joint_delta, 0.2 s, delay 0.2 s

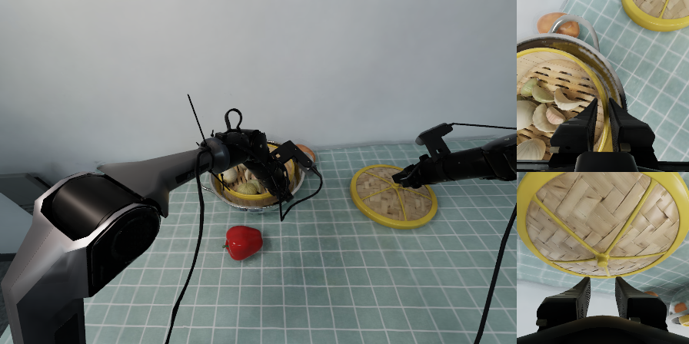R joints -15 105 -59 54 28 -83, 430 -318 88, 55 26 -79, -43 90 0, 28. L joints -34 122 -94 -13 43 36, 419 -3 77, 27 -31 -91, -86 -50 -9, 17. Camera 28 27 548, 69 5 -72, -1 -100 -7

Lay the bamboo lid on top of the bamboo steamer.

R500500500500500500501 L501506504495514495499
